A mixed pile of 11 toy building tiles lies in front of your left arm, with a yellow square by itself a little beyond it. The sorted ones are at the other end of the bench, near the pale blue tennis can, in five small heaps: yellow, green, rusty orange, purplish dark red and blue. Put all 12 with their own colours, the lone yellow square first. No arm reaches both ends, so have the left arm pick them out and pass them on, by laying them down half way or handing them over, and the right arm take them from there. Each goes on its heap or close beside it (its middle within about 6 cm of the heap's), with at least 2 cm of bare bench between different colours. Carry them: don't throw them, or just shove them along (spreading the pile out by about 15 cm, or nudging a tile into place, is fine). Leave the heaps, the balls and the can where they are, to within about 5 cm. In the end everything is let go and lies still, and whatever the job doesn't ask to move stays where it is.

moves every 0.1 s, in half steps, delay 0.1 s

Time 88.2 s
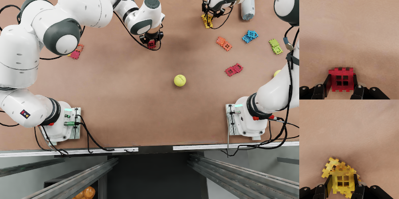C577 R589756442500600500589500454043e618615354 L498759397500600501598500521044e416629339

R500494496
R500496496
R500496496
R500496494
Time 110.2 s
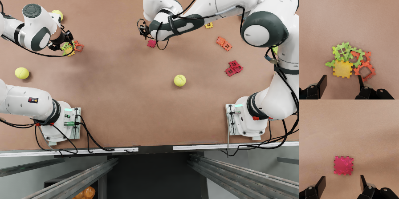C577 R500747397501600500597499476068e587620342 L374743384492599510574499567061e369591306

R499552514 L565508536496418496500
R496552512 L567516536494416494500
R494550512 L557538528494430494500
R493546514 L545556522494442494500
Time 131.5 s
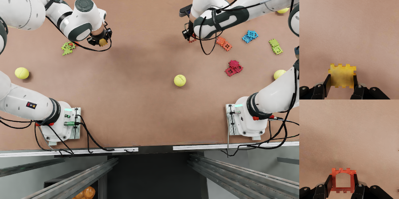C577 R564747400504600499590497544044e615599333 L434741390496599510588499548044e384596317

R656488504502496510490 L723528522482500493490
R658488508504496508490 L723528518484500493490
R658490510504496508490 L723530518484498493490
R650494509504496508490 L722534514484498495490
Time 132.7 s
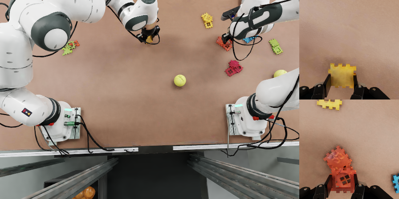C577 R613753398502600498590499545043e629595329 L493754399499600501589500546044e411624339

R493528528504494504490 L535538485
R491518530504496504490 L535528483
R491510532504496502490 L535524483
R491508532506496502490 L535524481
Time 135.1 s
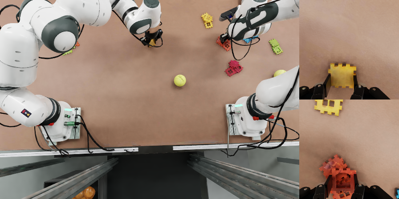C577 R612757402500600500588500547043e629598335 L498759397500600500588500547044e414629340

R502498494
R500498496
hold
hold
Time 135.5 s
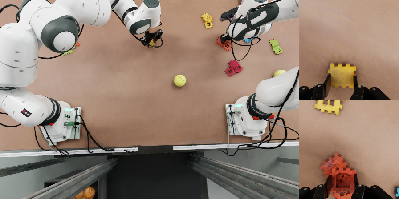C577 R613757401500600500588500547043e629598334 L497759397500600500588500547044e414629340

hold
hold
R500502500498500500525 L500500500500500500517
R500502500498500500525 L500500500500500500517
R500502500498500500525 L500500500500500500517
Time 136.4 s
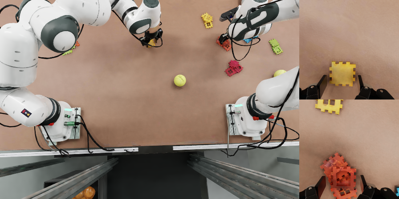C577 R613757401500600500588500547068e629597333 L498758397500600500588500547061e414628340

R494432502 L490424500
R472420503 L460408499
R450416502 L430402497
R412438497 L382428494502502502500
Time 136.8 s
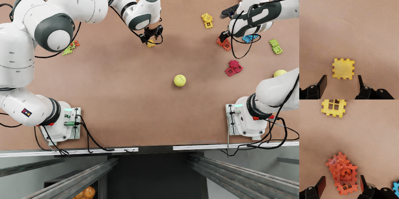C577 R610748401500600499588500547068e628595328 L495748398501600500589500547061e409622338

R378464496 L346454490
R348486494 L322480488502504502500
R330498496 L316494487
R324504502 L316498487504506498500
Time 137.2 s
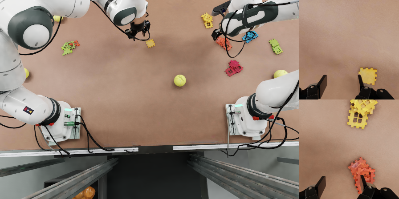C577 R591742398500600500588500548068e624593323 L472743398498600499589502545061e399610333

R324510508 L318496487506506498500
R323516512 L320492489508508498500
R323520514 L322488490508508498500
R323522514 L324486494508510498500
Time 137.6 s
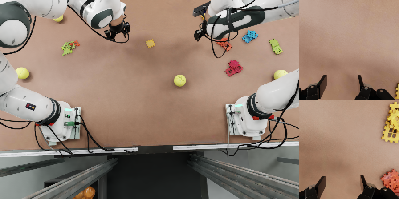C577 R566740396499600500588501548068e618595326 L444744396498600500591502541061e388602327

R323522514 L324486496508510498500
R321524516 L326486498510510498500
R321524516 L326486500510508498500
R321526516 L328486500510508498500
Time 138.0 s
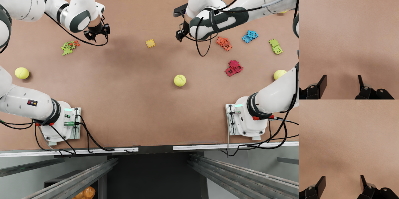C577 R541740395499600500588501548068e610600332 L417744395497600501593502536061e379597321

R319530515 L328486502508506498500
R323536518 L332492504508506498500
R327542520502504496500 L334498506508504498500
R351546523502504496500 L356502509508504498500
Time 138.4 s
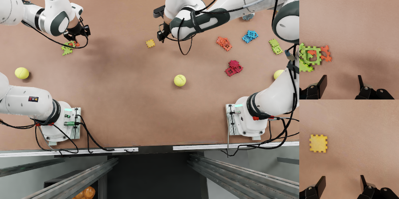C577 R515740393498600498587503549068e600608338 L389744394498600502594502533061e372594316

R373548525504506494500 L378504510508502498500
R415546527504506494500 L421500513508502498500
R447540530504506492500 L455496514508502500500
R473534529506504492500 L483492517508500500500
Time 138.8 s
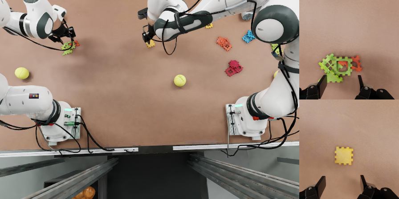C577 R500743392497600497587504548068e592616342 L373746393498600502595501532061e368593315

R489528528506504492500 L497490518508500500500
R495526524506504492500 L501490518506500500500
R497524520506504492500 L499490518506500500500
R497524520506504494500 L499490518506500500500
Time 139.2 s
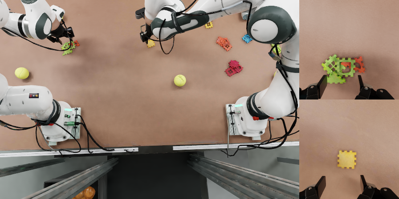C577 R499743394497600497587504548068e591618343 L372746393498600503595501532061e368593315

R497526520506504494500 L499490518506500500500
R495524516506504494500 L499490516
R494520510504504496500 L500492512
R494510506 L502494508
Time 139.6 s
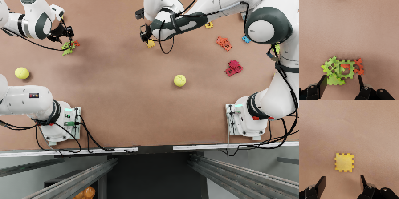C577 R499746396500600500588500547068e589620344 L372745394498600505595500532061e368593315

L502496506
R502494502 L504500504
R504492500 L502500502
R506494498
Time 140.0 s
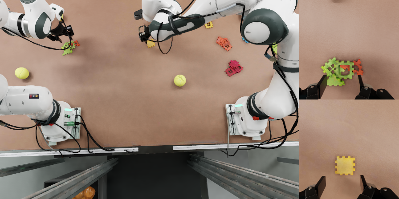C577 R497747396500600500589500546068e588621344 L373745395498600506595500532061e368593314

R506496496
R506496496
R506496496
R506496496
R506496496
R506496496
R506498496
R506498496
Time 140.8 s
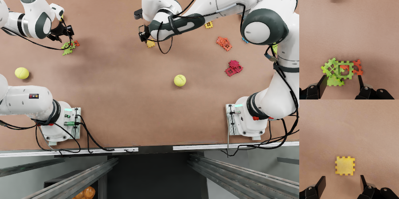C577 R497747396500600500589500546068e588621344 L373744395498600506595500532061e368593314

R506500496
R504500498
hold
hold
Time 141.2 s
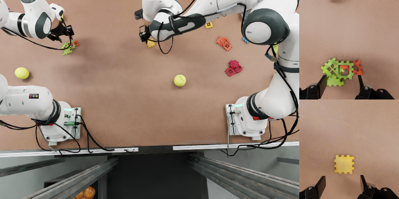C577 R498747396501600500589499546068e588621344 L373744395498600506595500532061e368593315

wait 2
R496500500
R492510506 L496512504
R489518514500502502500 L492520508
R487536516 L494538508
R485552519500504502500 L494554508
R483564517 L498564510
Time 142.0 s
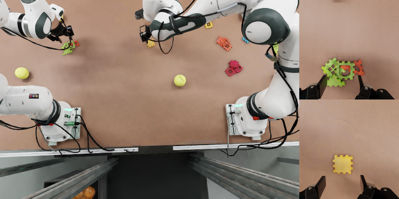C577 R499748396501600500589499546068e588621344 L372747395498600505595500532061e368594317

R481570517 L500568510
R479562517 L502560510
R477552519 L504550510
R477538519 L506534510
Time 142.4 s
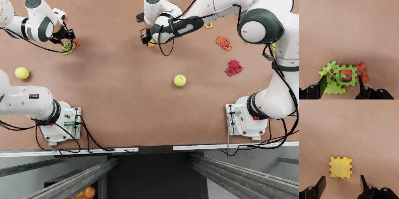C577 R500756396501600499589500545068e587625346 L371755394498600504595500532061e367597324

R477530519 L506524510
R477524519 L504516510
R479522517 L504514508
R479522517 L504512508
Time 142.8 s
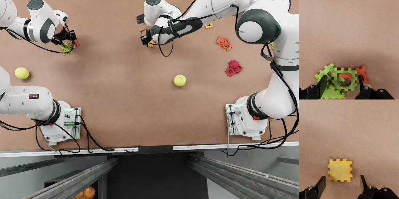C577 R500757396500600498589500545068e587626347 L371757395498600504595501532061e367599327

R479524517 L504514506
R479522517 L504512506
R479520517 L504512506
R477518517 L504510506
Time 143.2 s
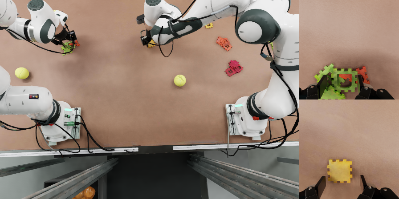C577 R500758396500600498589500545068e586627347 L371758395498600504595501532061e367599327

R477518517 L504508506
R480516513 L504508506
R484514509 L504508506
R492508506 L504508504
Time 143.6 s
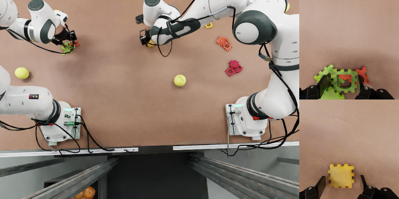C577 R497760398500600500589500545068e585629347 L371758395498600505595500532061e367600328

R498500502 L502506502
R502496502
R504494500
R506494498
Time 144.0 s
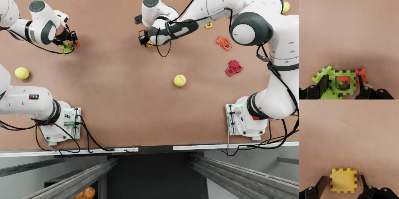C577 R496761399500600500589500545068e584630348 L372759396498600505595500532061e367600329

R506496496
R506496496
R506496496
R506496496
R506496496
R506496496
R506496496498500498460 L500498498498500500460
R506496496498500498460 L500498498498500500460
R506496496498500498460 L500498498498500500460
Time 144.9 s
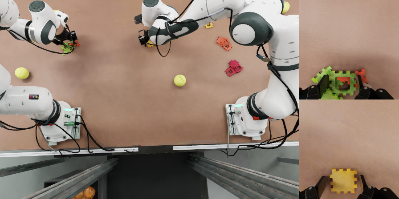C577 R496761399500600500589500545052e584630348 L372759396498600506595500532044e367600329

R506498496498500498460 L500498498498500500460
R508496494498500498460 L500498498498500500460
R508498492498500498460 L500498498498500500460
R508498494498500498460
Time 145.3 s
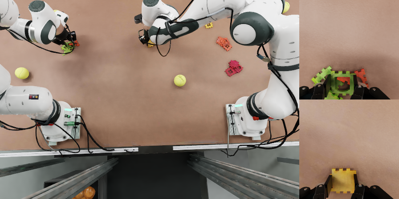C577 R496760399500600501589500545043e584630347 L372759396498600505595500532044e367600329

R506498496
R506498496
R506498496
R506500496
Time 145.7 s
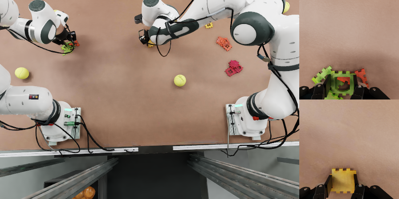C577 R497760399500600501589500545043e584629347 L372759396498600505595500532044e367600329

R504498496
hold
hold
hold
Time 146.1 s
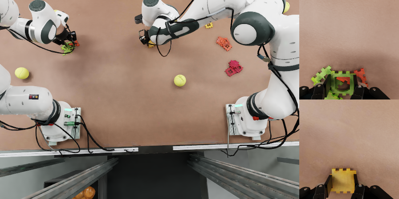C577 R497760399501600500589499545043e584629347 L372759396498600505595500532044e367600329

hold
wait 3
R498494498 L500490500
R498488498 L500480500
R500462500 L504450500
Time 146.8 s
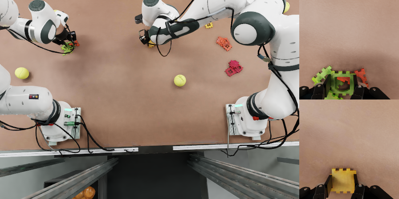C577 R497759399501600500589499545043e585628347 L372758396498600504595500532044e367599327

R504438500 L506422498
R524422509 L534416497
R544418514 L558420496
R581438529 L604446492
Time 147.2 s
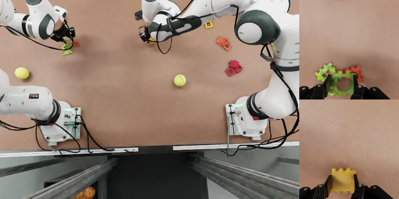C577 R499750401501600501590498544043e588624346 L375748397498600504595501532044e369596321

R609462540 L642474489
R632484549496496504490 L675496488
R640498555496494504490 L690506491498498498490
R640502557498494506490 L690508499
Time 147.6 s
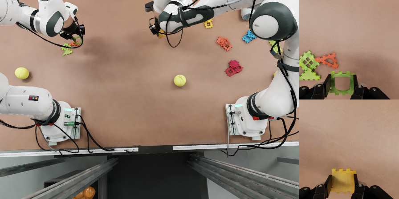C577 R518745409503600500590497543043e597616346 L397743395499600505595500532044e374594316

R636500559500494506490 L688512509
R632498559500494508490 L686518515496500500490
R630494561502494508490 L687524519
R630494565502494508490 L687528521494500502490
